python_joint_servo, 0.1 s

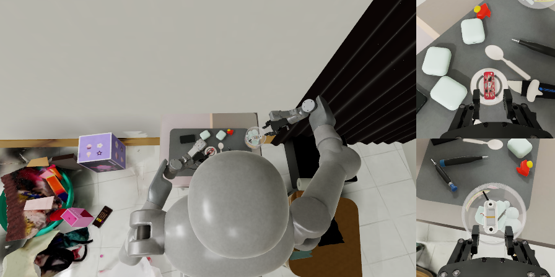R joints 66 39 -96 -32 43 -29 79, 469 -273 138, -10 66 -74, 99 15 0, 33. L joints 8 24 24 -101 0 30 -29, 381 54 78, 49 -59 -64, -76 -65 0, 29. Camera 5 48 1263, 36 -1 -93, -4 -100 -1
right.servo_j([1.150, 0.682, -1.672, -0.567, 0.759, -0.515, 1.377])
right.gripper.move(0.033)
left.servo_j([0.143, 0.416, 0.421, -1.767, -0.002, 0.530, -0.506])
left.gripper.move(0.029)

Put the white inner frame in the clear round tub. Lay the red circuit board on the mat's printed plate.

right.servo_j([1.149, 0.680, -1.676, -0.564, 0.758, -0.515, 1.376])
left.servo_j([0.143, 0.418, 0.420, -1.767, -0.003, 0.533, -0.507])
left.gripper.move(0.030)
